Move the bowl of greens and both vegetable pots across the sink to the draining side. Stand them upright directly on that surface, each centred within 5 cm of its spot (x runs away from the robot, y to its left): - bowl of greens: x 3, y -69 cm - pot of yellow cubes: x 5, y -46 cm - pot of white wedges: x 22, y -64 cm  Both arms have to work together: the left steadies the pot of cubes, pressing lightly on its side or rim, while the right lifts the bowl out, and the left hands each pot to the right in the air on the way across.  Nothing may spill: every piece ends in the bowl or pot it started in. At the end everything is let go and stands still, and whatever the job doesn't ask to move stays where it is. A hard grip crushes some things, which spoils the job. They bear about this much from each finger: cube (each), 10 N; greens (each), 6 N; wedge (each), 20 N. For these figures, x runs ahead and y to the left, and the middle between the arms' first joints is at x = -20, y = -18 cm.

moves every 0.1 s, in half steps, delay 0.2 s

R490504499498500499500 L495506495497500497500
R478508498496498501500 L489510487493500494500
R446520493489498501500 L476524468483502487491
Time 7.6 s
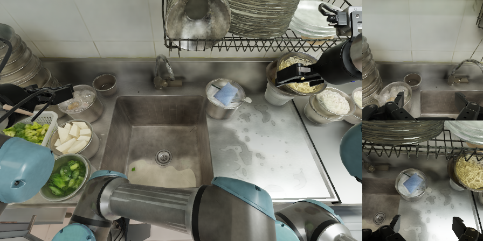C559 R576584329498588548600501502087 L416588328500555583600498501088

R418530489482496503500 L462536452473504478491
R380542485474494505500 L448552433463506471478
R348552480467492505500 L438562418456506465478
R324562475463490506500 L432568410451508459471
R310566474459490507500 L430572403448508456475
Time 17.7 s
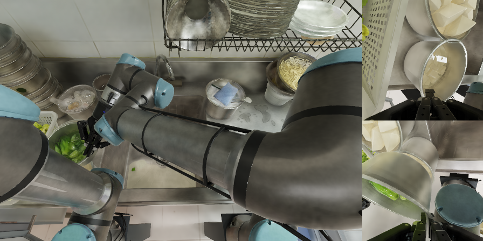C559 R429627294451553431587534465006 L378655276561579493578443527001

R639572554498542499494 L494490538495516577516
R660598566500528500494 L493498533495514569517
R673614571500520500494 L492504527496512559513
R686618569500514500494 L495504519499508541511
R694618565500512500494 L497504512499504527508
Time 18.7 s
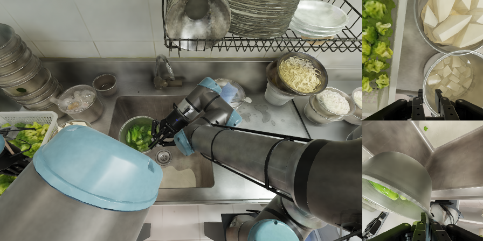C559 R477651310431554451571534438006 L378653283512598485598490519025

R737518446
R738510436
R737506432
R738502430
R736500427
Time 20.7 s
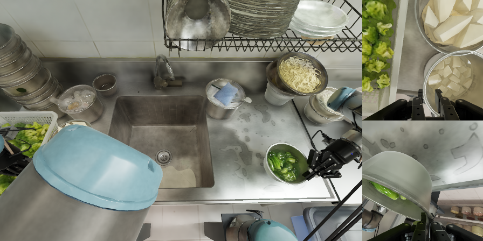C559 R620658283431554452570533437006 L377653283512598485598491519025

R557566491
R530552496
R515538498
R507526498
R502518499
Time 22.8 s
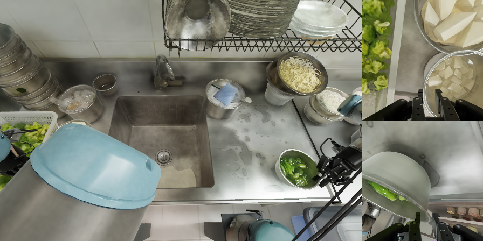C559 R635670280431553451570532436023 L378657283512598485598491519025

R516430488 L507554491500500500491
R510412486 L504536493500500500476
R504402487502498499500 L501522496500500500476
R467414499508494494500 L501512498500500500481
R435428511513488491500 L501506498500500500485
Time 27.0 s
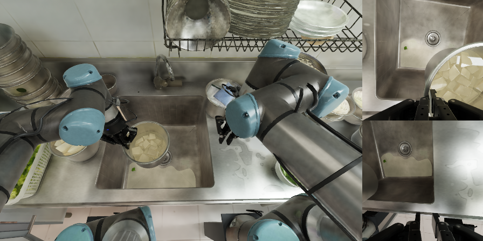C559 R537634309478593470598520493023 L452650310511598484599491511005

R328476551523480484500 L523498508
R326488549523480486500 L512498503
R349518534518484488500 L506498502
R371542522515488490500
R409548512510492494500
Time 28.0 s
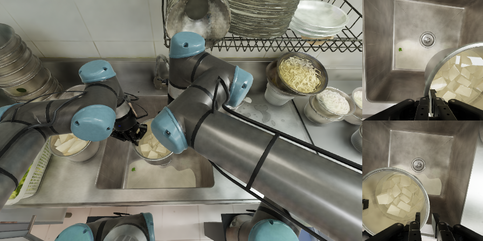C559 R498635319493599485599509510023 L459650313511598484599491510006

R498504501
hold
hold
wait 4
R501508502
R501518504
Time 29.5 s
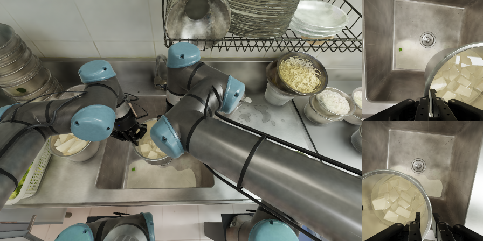C559 R497642320493599485599508510023 L459649313511598484599491510006

R500536494498500499476
R499520496500500500477
R501512496500500500485
R501506498500500500486
R501504498500500500495
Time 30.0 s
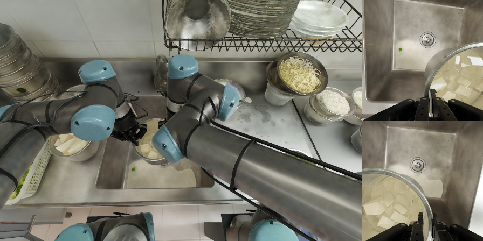C559 R497649319493599485599508510010 L459649313511598484599491510006

R501502498500500500495
R501502498500500500495
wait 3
L500500500500500500514
L500500500500500500510
L500500500500500500510
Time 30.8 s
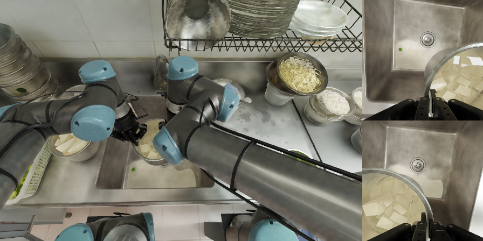C559 R497650319493599485599508510005 L459650313511598484599491510006

L498500499500500500510
L496492501499500502507
L496482501
L494466500
L494454498
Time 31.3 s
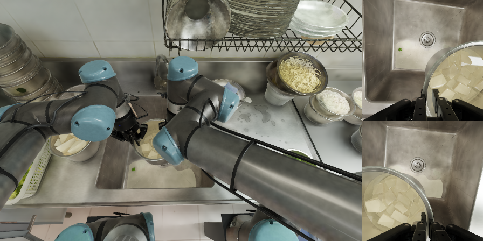C559 R497650319494599485599508510005 L459649313511598484599491510015

L490430497
L486410498500498500500
R513500497 L466418495502486501500
R524500494500502500495 L448434492503476503500
R562502486500508500495 L416462487505458505500
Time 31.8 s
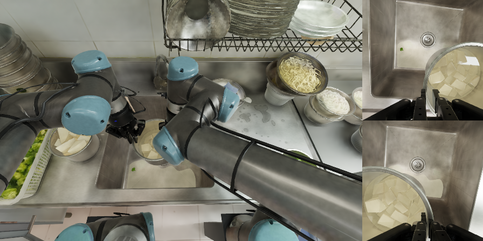C559 R497650319493599485599508510005 L458641313511598484599491511015

R596506477500512500495 L392486484507442506500
R636508468500518500495 L370504482506430508500
R667510460500522500495 L358516479508422508500
R690512454498526499495 L352520479507416510500
R703512451498528499495 L348522478507414510500
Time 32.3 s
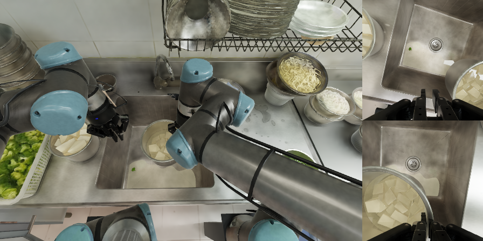C559 R507650316492599485599508506005 L445636311512599489594493533015

R708512448498528499495 L349522476507412510500
R710512447500530500495 L347524476508412508500
R711512445500530500495 L347524476510410509500
R711514445500530500495 L347524476510410509500
R710516441501530498495 L347524476509412511500
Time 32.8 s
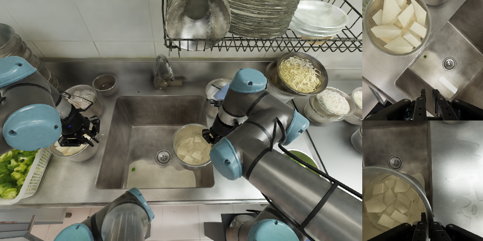C559 R537651309490599486599509492005 L422639308509600498571495570015

R707518436499530498495 L345524475509412511500
R694526430499528498495 L349532476508416508500
R681532426499528498495 L355538478508420508500
R643552436499522498495 L382560485507436506500
R608570447499518498495 L409576491505450505500
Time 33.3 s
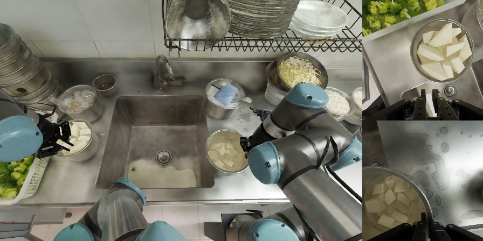C559 R569654301489599488597508476005 L399642305503600506533493594015

R569574463499512498495 L441572496503468503500
R539572478499506498495 L466562497501482502500
R522556488 L482544497500490500500
R510540493 L492528498
R505524495 L496516499
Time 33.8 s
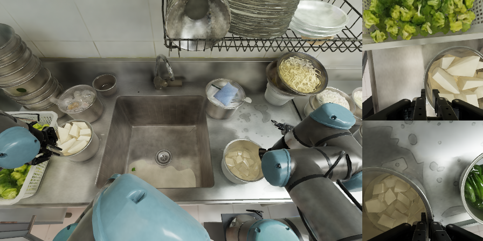C559 R584662294489599488595507468005 L386651304499600509509491599015

R503514497 L498508499
R502508499 L501504498
R502506499
R502504499
R502504499
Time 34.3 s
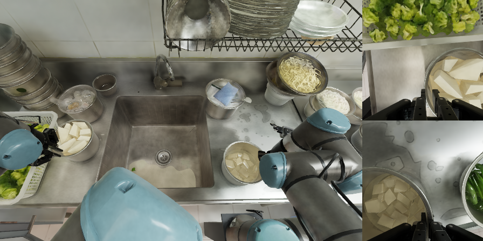C559 R585666293489599488595507468005 L385654304499600509508491599015

hold
hold
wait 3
R500500500500500500514 L499510502
R501500498500500500510 L501518504
R501500498500500500510 L500532506
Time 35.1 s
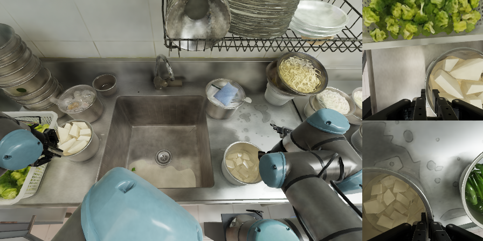C559 R585667293489599488595506468005 L386654304499600509507491599015

R501500498500500500510 L500540508
R502488501 L500548506
R502478501 L500552506
R504452501 L499554504
R506428502 L499554504
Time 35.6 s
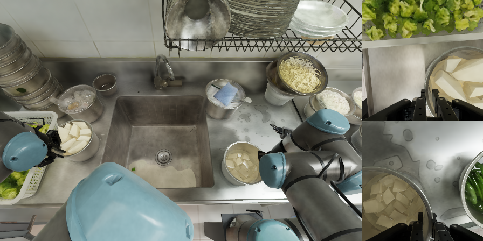C559 R585667293489599488595506468015 L386659304499600509507491599015

R497408503502496501500 L499548504
R488394507504494501500 L499540504
R454398522508480502500 L500528506500500500485
R422408534512470503500 L500518508500500500485
R389418548515458504500 L502510509500500500485
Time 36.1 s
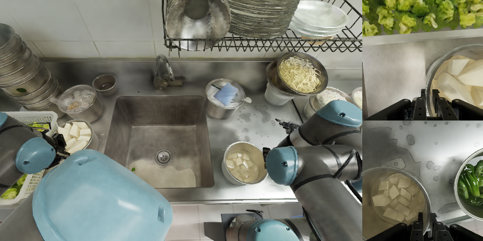C559 R585656293489599488595507469015 L385666305499600509507491599015

R366424556519450507500 L500506508
R352428562521444508500 L500502506500500500493
R345430564521440508500 L501502504
R500500500500500500500 L500500500
R500500500500500500500
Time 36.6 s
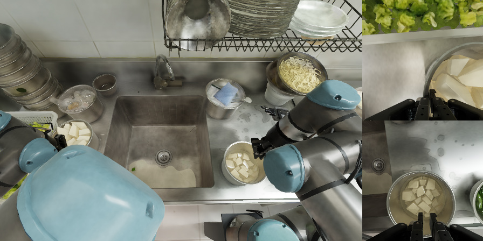C559 R569644300489599493599510491015 L385667306499600509507491599004

R526512489496510499500 L500500500500500500514
R515508492498506499500
R505502497
hold
L500500500500500500495
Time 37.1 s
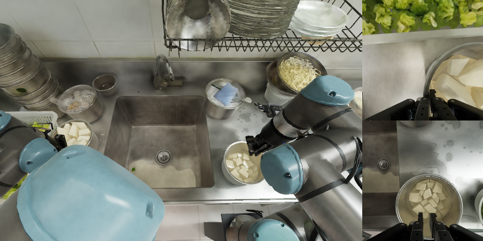C559 R567643301489599494599511495015 L385667306499600509507491599007

L500500500500500500486
L500500500500500500486
L500500500500500500486
L500500500500500500493
hold
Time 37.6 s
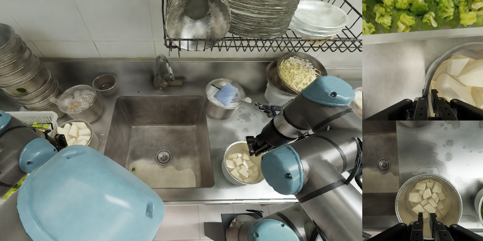C559 R567643301489599494599511494015 L385667306499600509507491599008

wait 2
R491498504500496500500 L500500500500500500490
R484494506502494501500 L500498500
R458482517504484501500 L500492500
R436472528508476502500 L500486500
R406460540512464503500 L502464501
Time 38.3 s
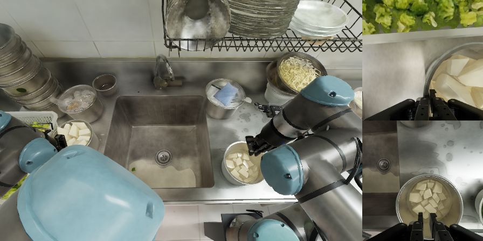C559 R566643301489599495599511495015 L386667306499600509507491599005

R385450549515456504500 L502442501
R378448551517454505500 L516424496
R378448549517454507500 L527412491
R401458541513462506500 L534420491
R422466532510470503500 L534430491
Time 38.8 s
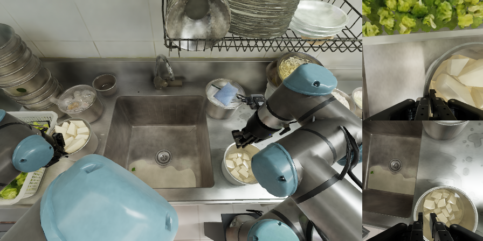C559 R553637307487599498598513514015 L386662305499600509507492599004

R448478521506480502500 L525452492
R470486512504488501500 L516468496
R483492508502494501500 L509482498
R493496504 L502490501
R497498503 L499494502
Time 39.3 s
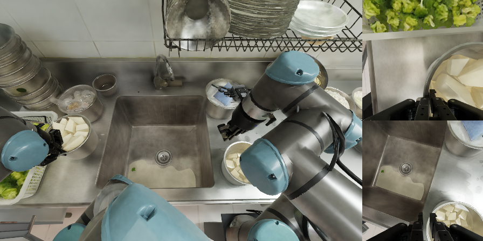C559 R542632312486599501595513528015 L391653304499600509507492599004

L499496502
L499496502
hold
hold
hold
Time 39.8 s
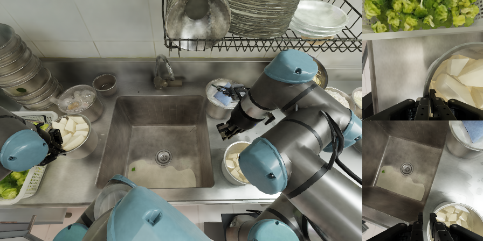C559 R541632312485599501595514529015 L391652304499600509507491599004

L504498499500506500496
L511496499500512500496
L523490498500530500496
L538482498500546500496
L552476500500564500496
L564470501500578500496
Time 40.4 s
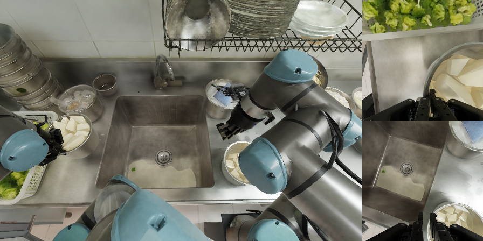C559 R541632312485599501595513529015 L392651304499600509512491599004

L573468506500588500496
L580468512500594500496
L586470518500596500496
L589470523500598500496
R491496502502496501500 L596472529500598500496
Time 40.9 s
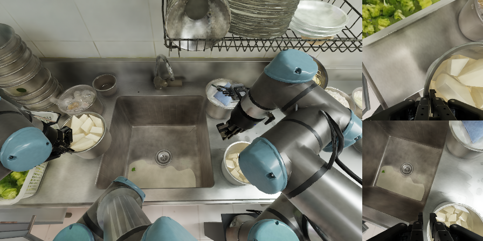C559 R541632312485599501595513529015 L402647304502600509550491586004

R482492505502494501500 L599474532500598500496
R454482516506484502500 L604478536500600500496
R430472528510476503500 L610480539500600500496
R402462539512468503500 L617482543500600500496
R383454546513460504500 L622484547500600500496
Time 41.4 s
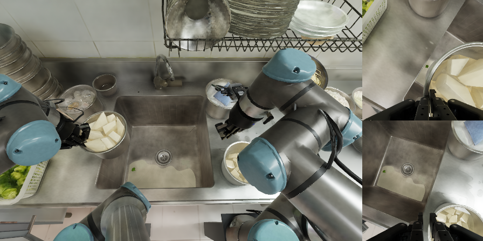C559 R539631313485599502594513532015 L416643309506600507586492550004

R369448552515456504500 L628486548498600499496
R362446555517454505500 L633488550498600499496
R358446556517452505500 L642488550498600499496
R356446555517452507500 L648488550498600499496
R354462554517454507500 L645490547500594500496
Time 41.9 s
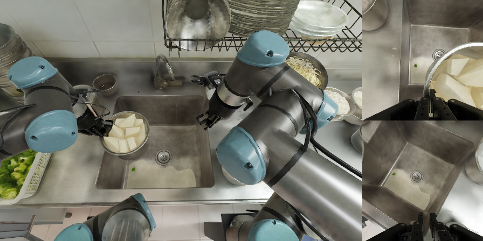C559 R522624320482598506585512551015 L434640316508600502600492500004

R354476554515456506500 L641490544500590500496
R369506544513464504500 L617492533500572500496
R386530536510472503500 L593494524500556500496
R416538524506482502500 L562498515500536500496
R444538515504490501500 L537500508500520500496
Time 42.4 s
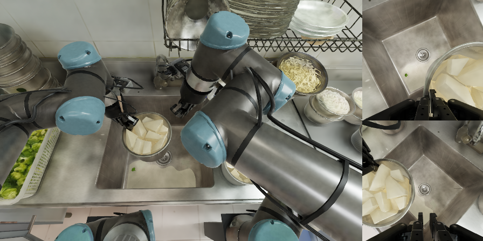C559 R501620328478597509571510570015 L455638323509600498589491455004

R466528509 L519500505500510500496
R482518505 L508502502
R491510502
R496506501
R498504501
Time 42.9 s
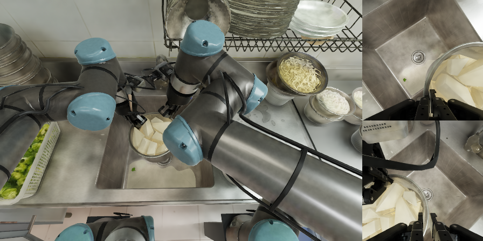C559 R492624330477597510567509574015 L461638325508600497583491445004

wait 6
R498508499500498500500
R496516501500496500500
R491528502
R489538503
R488544505
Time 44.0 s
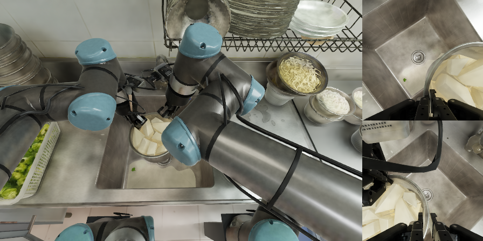C559 R492626330477597510566508574015 L461638325508600497583491444004

R488548505
R488550507
R488552507
R490544506
R491538504
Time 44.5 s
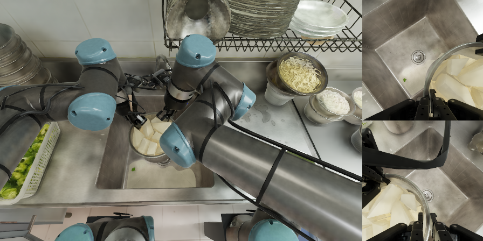C559 R490632331477597510565508575015 L461638325508600497583491444004

R495526503
R496516501
R497510497500500500485
R495504495500500500485
R493502494500500500485
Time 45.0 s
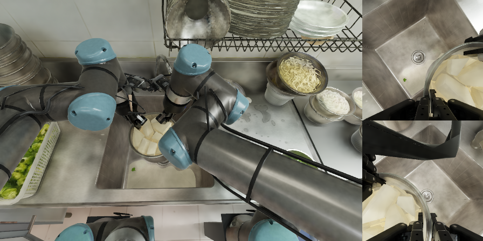C559 R489637332477597510565508575015 L461638325508600497583491444004

R493500494
R499500498
hold
hold
hold
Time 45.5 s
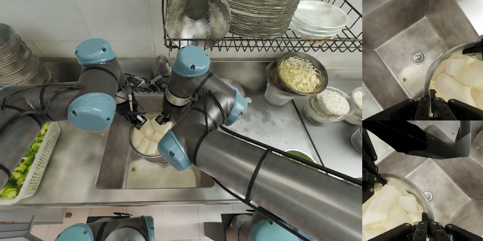C559 R488638331477597510565508575003 L461638325508600497583491444005

L499500502500500500514
L499500504500500500508
L497500503500500500508
L497500503500500500508
L497492503
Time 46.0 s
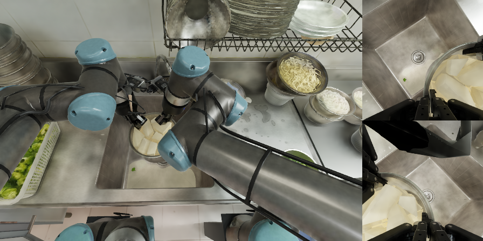C559 R488638331477597510565508575003 L461638325508600497583491444007

L495484503
L496472501
L496464501
L494438500
L493418502
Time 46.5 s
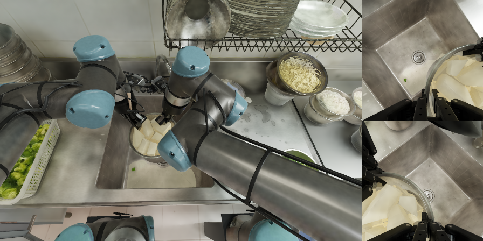C559 R488638331477597509565508575003 L461636325508600497583491444012

R512498501500504500497 L479406500500500500505
R525496501500508500497 L466402501500500500505
R562494501500520500497 L432414499500500500515
R596494500500530500497 L401424497500500500515
R638490497500544500497 L385438497500500500522
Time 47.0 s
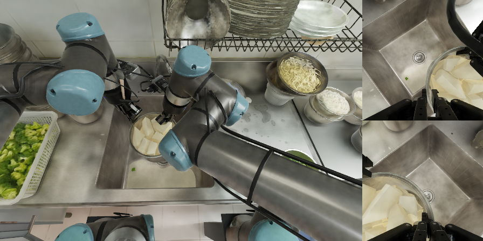C559 R489637331477597510566508574003 L458624326508600497583491444014

R669488496500556500497 L374448496498500499520
R691486493500564500497 L393460497498500499518
R704486491498568499497 L414470497498500499513
R707486488498570499497 L443482496499500502508
R710486486498572499497 L466490497
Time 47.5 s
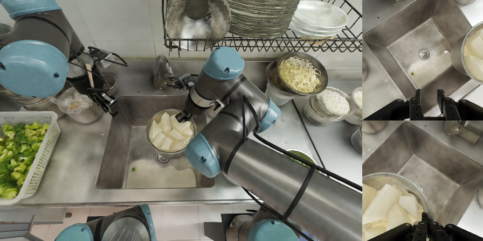C559 R510635331479597515582509557003 L443615326509600497583491444035

R708486486501568498497 L482494497
R710488486501566498497 L490498497
R708490490501560498497 L496500499
R710492492500556500497
R710496499498548499497
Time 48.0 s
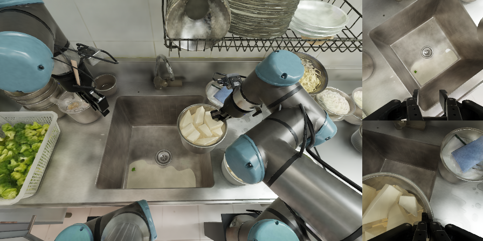C559 R541633330486597521597509524003 L437613325508600497583492444040

R711498503498542499497
R712500506498536499497
R711500510500534500497
R711500511500532500497
R711500511500530500497
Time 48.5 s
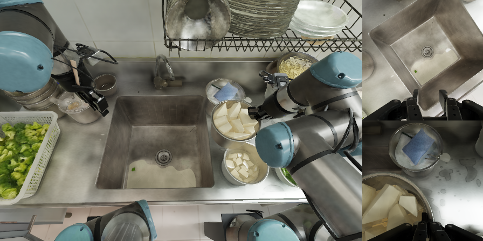C559 R573632330492597524600508499003 L437613325508600497583492444040

R710502513500530500497
R712502514500530500497
R702520528501524498497
R690536541499520498497
R659566549499514498497
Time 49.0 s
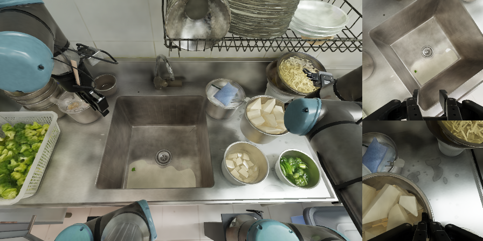C559 R604632332496597525598509483003 L437613325508600497583492444040

R632590556499508498497
R590626542
R556654530
R531662517
R515660506
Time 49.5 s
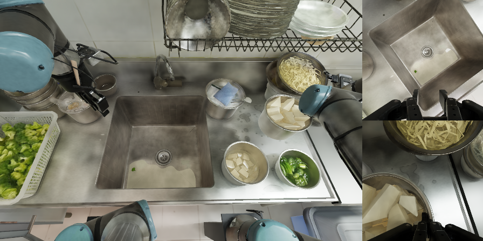C559 R627642339499597525597507476003 L437613325508600497583492444040

R506628500
R502596499
R499564496
R499540498
R499524498
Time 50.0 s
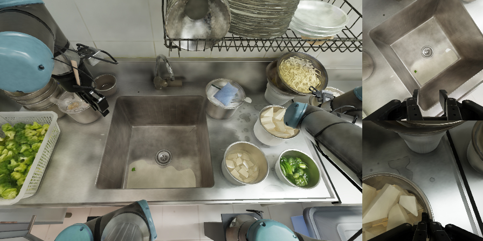C559 R630662341499597525597507476003 L437613325508600497583492444040

R499514498
R499510498
R499506498
R499504498
hold
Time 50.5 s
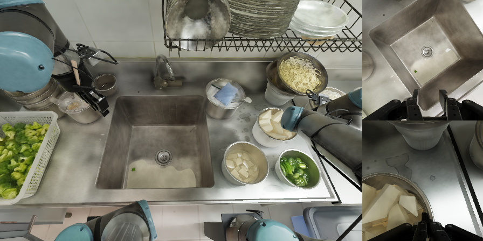C559 R630666341499597525597507476003 L437613325508600497583492444040

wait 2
R500502500
R500504500
R502502501500500500514
R504502501501500498508
R504500499501500498508
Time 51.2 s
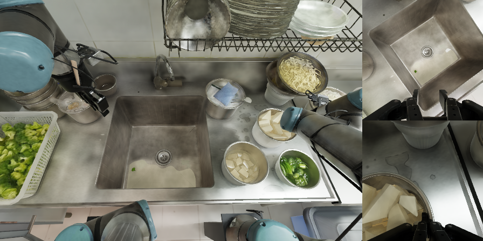C559 R630667340499597524597507476003 L437613325508600497583492444040

R506500500501500498508
R505492495
R504482493
R503466488
R502450486
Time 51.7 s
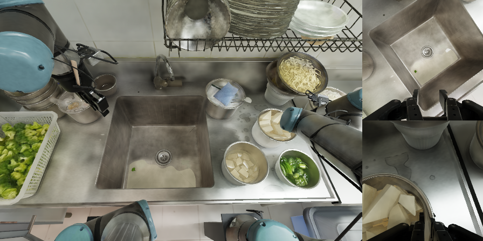C559 R630667341499597525597507476011 L437613325508600497583492444040

R502418478
R503392468
R502378449500500500519
R503374430500500500519
R503394430500500500539
